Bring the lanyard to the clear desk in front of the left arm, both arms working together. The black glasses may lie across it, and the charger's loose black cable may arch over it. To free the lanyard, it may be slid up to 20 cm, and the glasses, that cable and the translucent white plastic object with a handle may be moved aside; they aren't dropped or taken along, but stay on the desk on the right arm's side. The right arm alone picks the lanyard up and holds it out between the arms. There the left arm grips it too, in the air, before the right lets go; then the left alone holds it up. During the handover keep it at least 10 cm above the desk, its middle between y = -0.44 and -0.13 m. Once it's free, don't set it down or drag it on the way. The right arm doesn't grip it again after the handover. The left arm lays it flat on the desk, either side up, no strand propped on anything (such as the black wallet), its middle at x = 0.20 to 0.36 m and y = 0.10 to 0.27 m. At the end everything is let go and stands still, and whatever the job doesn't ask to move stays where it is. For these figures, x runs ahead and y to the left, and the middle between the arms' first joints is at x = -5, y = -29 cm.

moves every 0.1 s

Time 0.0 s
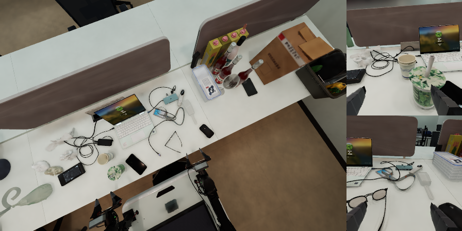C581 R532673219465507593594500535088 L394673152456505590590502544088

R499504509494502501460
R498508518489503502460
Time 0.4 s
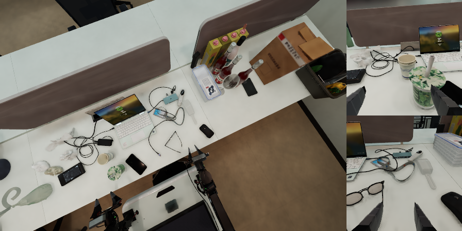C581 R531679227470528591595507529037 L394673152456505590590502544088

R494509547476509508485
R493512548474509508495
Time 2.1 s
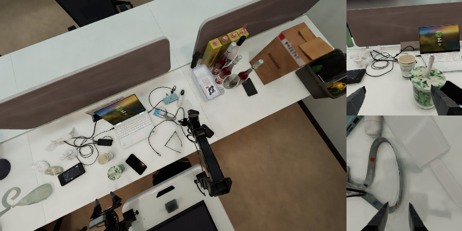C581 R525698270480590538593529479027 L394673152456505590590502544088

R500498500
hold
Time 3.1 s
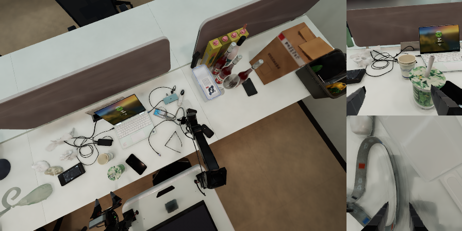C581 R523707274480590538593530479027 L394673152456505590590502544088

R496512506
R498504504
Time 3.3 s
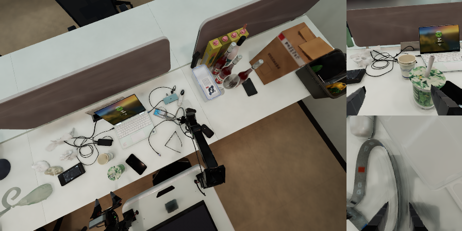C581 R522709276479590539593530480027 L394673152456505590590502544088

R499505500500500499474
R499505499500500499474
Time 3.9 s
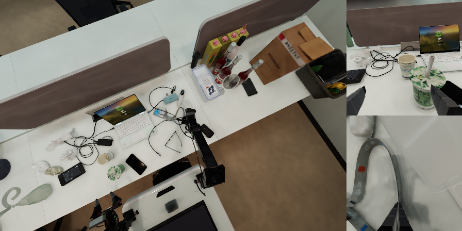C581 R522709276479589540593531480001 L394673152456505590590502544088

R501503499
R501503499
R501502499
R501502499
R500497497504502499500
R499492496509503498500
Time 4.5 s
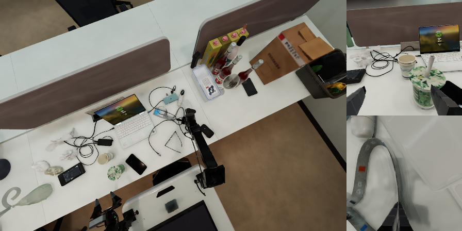C581 R522709276481588543593530480001 L394673152456505590590502544088

R499489497512502497500
R499487500513500497500
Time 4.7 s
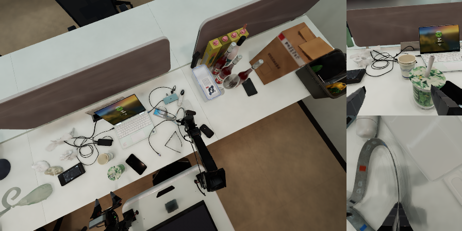C581 R522708275484585549594529480000 L394673152456505590590502544088

R500486504514499496500
R501485506514498494500
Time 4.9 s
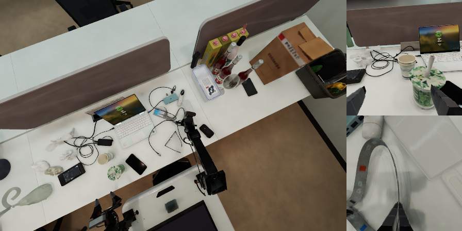C581 R522707275486582555595528483000 L394673152456505590590502544088

R507482510513497493500
R512478514513497492500
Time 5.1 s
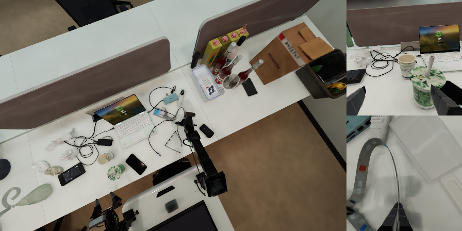C581 R523706276489579560596523487000 L394673152456505590590502544088

R520474518509499494500
R522471521505500497500
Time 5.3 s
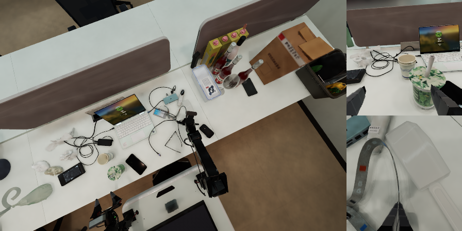C581 R527703279493578563597519487000 L394673152456505590590502544088

R526470524499501500500
R528472524494500503500
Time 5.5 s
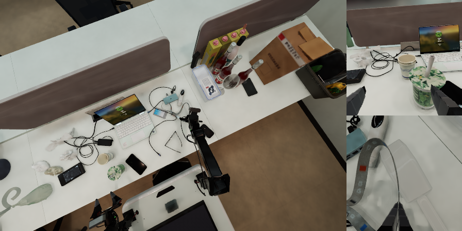C581 R531698283495578563597518485000 L394673152456505590590502544088

R523484518491499507500
R516492512489498509500
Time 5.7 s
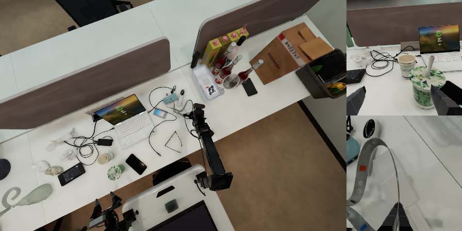C581 R538695288493582556596521482000 L394673152456505590590502544088

R504496505493498507500
R498495501498498504500
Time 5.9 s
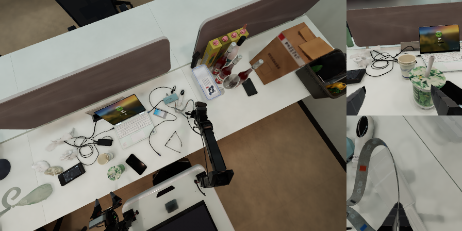C581 R540696288491585552596522481000 L394673152456505590590502544088

R496493501501498503500
R495492503502498503500
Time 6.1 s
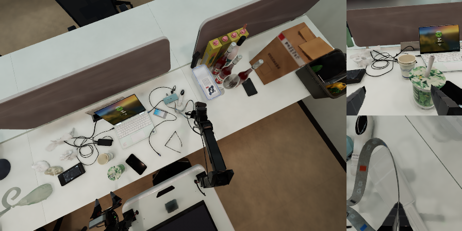C581 R540696288490585551596523481000 L394673152456505590590502544088

R495491504502498503500
R496492504502498502500
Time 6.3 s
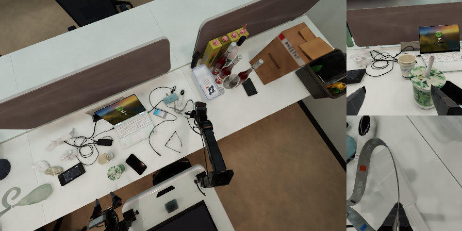C581 R539695288489585552595524482000 L394673152456505590590502544088

R498494502
R499497501
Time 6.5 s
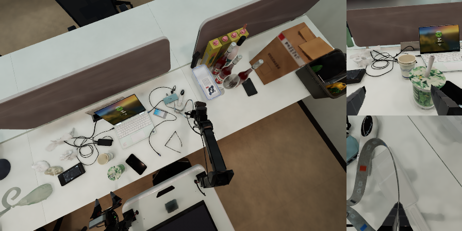C581 R538695288488585552595524483000 L394673152456505590590502544088

R500497501
R500497501
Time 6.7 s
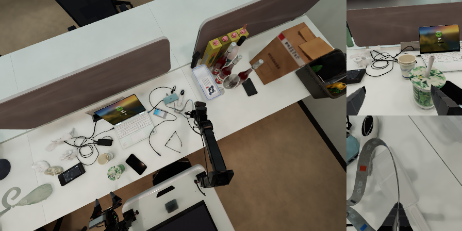C581 R538695288487585552595525483000 L394673152456505590590502544088

R500497501
R500497501
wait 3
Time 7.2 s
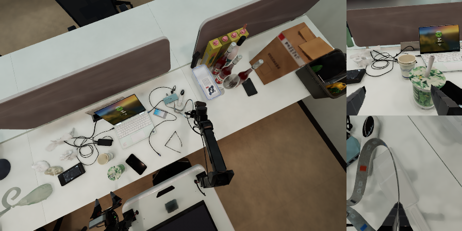C581 R538694289487584552595525483000 L394673152456505590590502544088

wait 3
R499489506500496501500
R498478511499493501500
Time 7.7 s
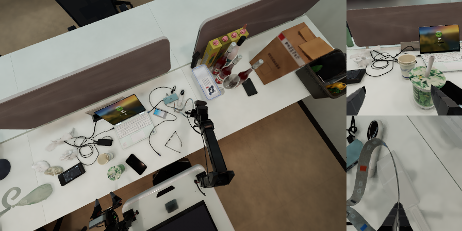C581 R538690291485583553596526486000 L394673152456505590590502544088

R492469515499483501500
R485469513496474500500
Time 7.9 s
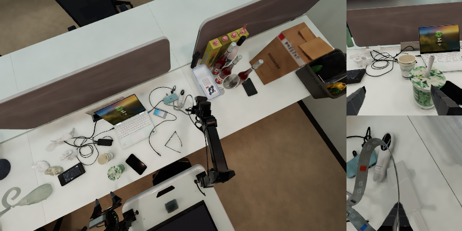C581 R536682295479582552596526498000 L394673152456505590590502544088

R477476504496472499500
R473486493496474499500
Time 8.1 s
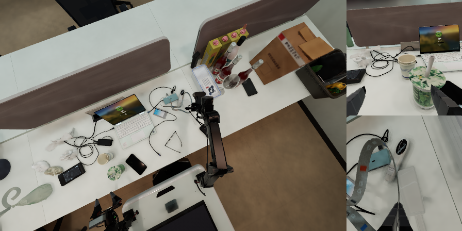C581 R534676297472582549596526510000 L394673152456505590590502544088

R465492477496479499500 L498488502495500499460
R458491466497482499500 L497475503490501497460
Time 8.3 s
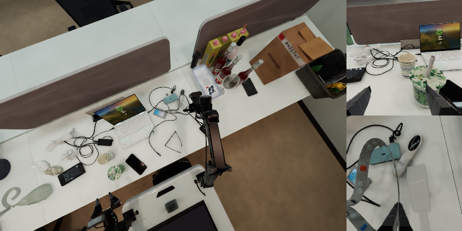C581 R527674293466584542593525525000 L394670153456509589590502544064

R453487456498486499500 L497457508483502496460
R453484452499489500500 L499451512477503495477
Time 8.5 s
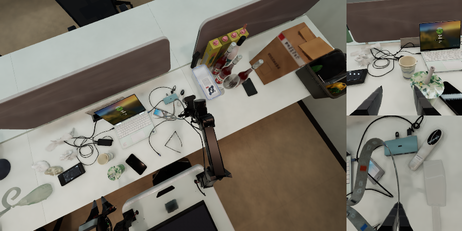C581 R517670283462584539591525534000 L393660154458521588590504543037

R456487450499492500500 L509463526474503494489
R458490451499495500500 L519479536472503493500
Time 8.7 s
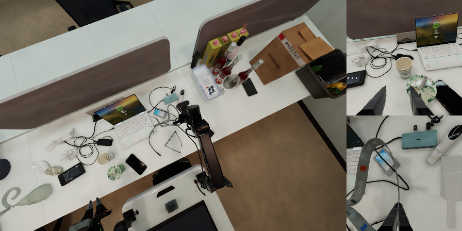C581 R511668276460584536589525539000 L395652159461532587592506539031

R460491450498497499500 L526493543472501494500
R460491450498498499500 L529495547474499495500
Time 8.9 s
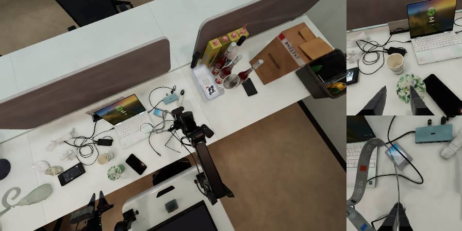C581 R501664263459584535587525542000 L402650171467553578594510533031

R461493449496498499500 L531498549474498495500
R462495448495499499500 L532496549475499494500
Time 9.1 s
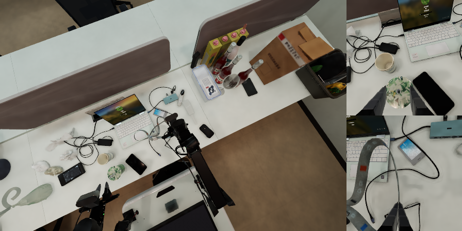C581 R493662253458585533586526544000 L409649182469567568594512531031

R464497446493500498500 L531497545476499494500
R465497445492500498500 L530498542476499495500
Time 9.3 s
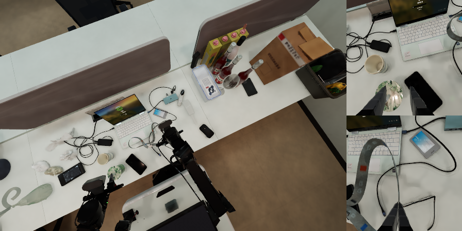C581 R485660242458586529585526545000 L416647193472577558595513529031

R467499446491501497500 L523500530480500496500
R469499448491502497500 L516502518484500497500
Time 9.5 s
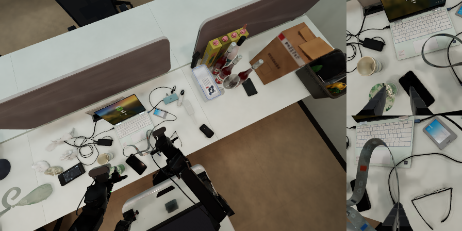C581 R478659232459588524585528544000 L420647200474584548595514527031

R478500461493502497500 L508500504491500498500
R485500472495502498500 L502501496496500500500
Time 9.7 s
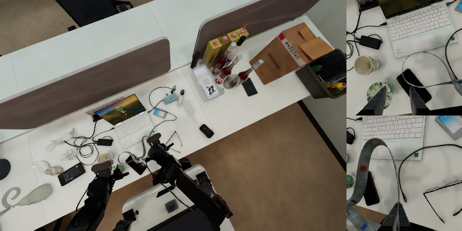C581 R474658225459589521585529544000 L422647201475586545596514526031

R495502487497503498500 L499499494
R499503496499502498500 L499498496
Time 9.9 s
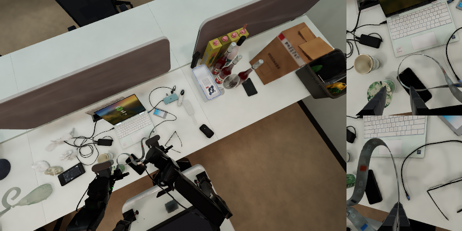C581 R473658222460589520586529543000 L422648201475587544596514526031

R501503499 L499497497
R501503500 L499497497
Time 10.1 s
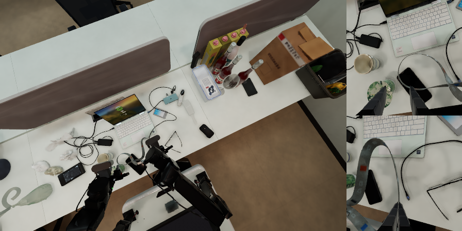C581 R473658222460589521586528542000 L421648201475586544596514526031

R501503500 L499498497
R501503500 L499499498
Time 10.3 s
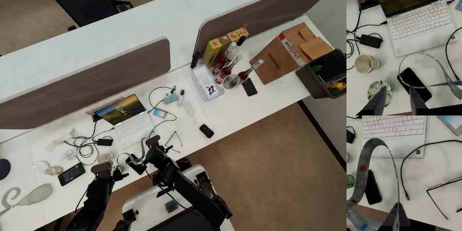C581 R473658222461590521586528542000 L421647200475586544596514526031

R501503500
R501502500
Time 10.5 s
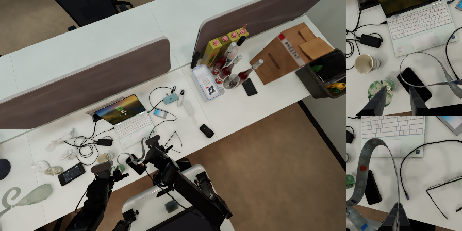C581 R473658222461590521587528542000 L421647200475586544596514526031

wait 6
L497510506500500499500
L495520512500501498500
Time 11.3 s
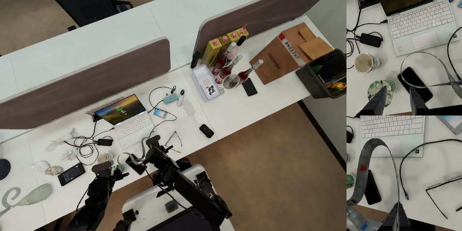C581 R473658222461590521587528542000 L420650201475587543595515526031

L494525517501501497500
L496524519503502496500
